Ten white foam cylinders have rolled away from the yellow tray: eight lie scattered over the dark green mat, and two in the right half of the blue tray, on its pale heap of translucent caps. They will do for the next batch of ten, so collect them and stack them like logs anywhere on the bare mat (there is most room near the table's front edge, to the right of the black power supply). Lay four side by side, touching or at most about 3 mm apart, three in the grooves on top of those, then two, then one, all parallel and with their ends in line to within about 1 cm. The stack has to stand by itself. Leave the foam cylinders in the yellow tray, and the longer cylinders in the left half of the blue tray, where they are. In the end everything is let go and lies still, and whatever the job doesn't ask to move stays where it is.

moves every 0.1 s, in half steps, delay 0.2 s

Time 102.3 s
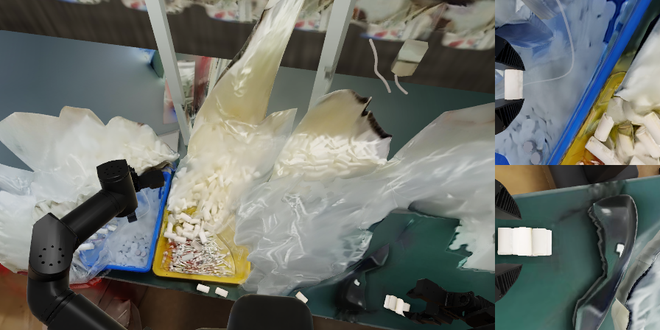C560 R625800295465593515540500591049e626725203 L404791365489599492539496408032e396695297

L563498468501504494500
L567498467503504494500
L567498467503504492500
L567498467503506492500
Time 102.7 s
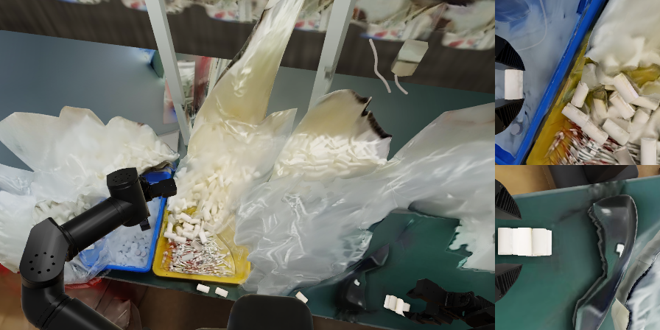C560 R625800295465593515540500591049e626725203 L419791358495600493536496407032e394695295

L565500465503506492500
L565500463503504492500
L567500463501504492500
L567500465501504492500
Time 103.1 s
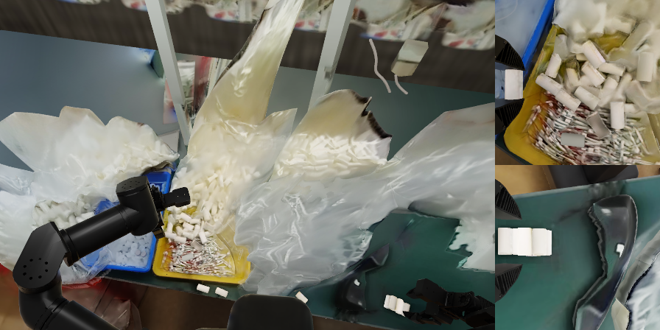C560 R625800295465593515540500591049e626725203 L430791352500600496534496406032e393696293

L565500467503504494500
L565500465503506494500
L565500465501506492500
L567500465501504492500
